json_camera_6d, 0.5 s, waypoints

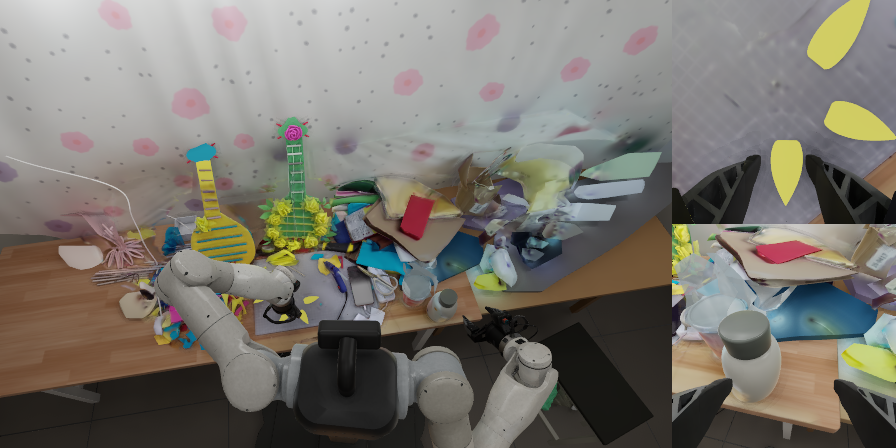R 445 290 1202, -28 -33 90, 94 -30 18, 82. L -182 316 1354, 1 53 85, 80 50 -33, 36. Camera 1331, -1 -53 -85
{"right": {"position": [0.445, 0.290, 1.202], "rotation": [-0.211, -0.894, -0.395, 0.936, -0.301, 0.181], "gripper": 0.082}, "left": {"position": [-0.182, 0.316, 1.354], "rotation": [0.598, -0.681, 0.423, 0.802, 0.501, -0.326], "gripper": 0.036}}

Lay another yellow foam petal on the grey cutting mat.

{"right": {"position": [0.445, 0.290, 1.202], "rotation": [-0.211, -0.894, -0.395, 0.936, -0.301, 0.181], "gripper": 0.082}, "left": {"position": [-0.252, 0.256, 1.355], "rotation": [0.786, -0.531, 0.317, 0.618, 0.662, -0.424], "gripper": 0.037}}
